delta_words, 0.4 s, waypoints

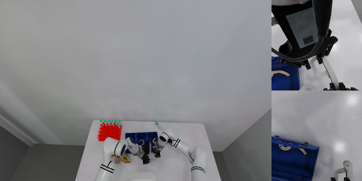R 135 1190 408, -13 99 -4, 26 -1 -97, 20. L 77 1211 369, 45 89 -5, -12 0 -99, 12. Camera 1317, -1 73 68, 100 2 0

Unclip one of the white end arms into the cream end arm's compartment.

R right 1 down 4 away 1 cw 2 close 1 L right 3 down 6 away 4 cw 4 close 12
